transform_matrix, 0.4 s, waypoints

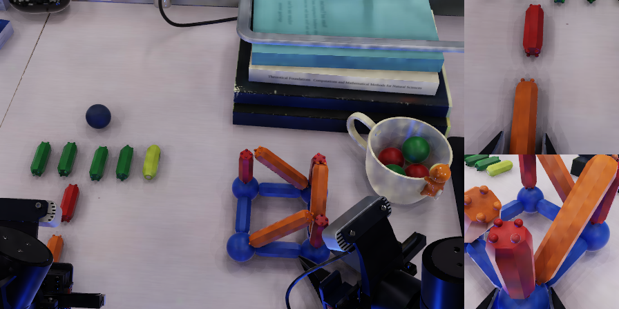R 308 -91 19, 64 67 -38, 72 -69 0, 34. L 257 212 11, 71 2 -71, 3 -100 0, 28. Camera -41 -26 609, 63 6 -77, 10 -100 0
right matrix: 0.263 0.724 0.638 0.308 0.270 -0.690 0.672 -0.091 0.926 -0.005 -0.377 0.019; gripper: 0.034
left matrix: 0.708 0.031 0.706 0.257 0.021 -1.000 0.023 0.212 0.706 -0.002 -0.708 0.011; gripper: 0.028

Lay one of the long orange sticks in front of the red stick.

right matrix: 0.263 0.723 0.639 0.308 0.269 -0.691 0.671 -0.091 0.926 -0.004 -0.376 0.019; gripper: 0.000
left matrix: 0.700 0.026 0.714 0.259 0.023 -1.000 0.014 0.209 0.714 0.007 -0.700 0.040; gripper: 0.029
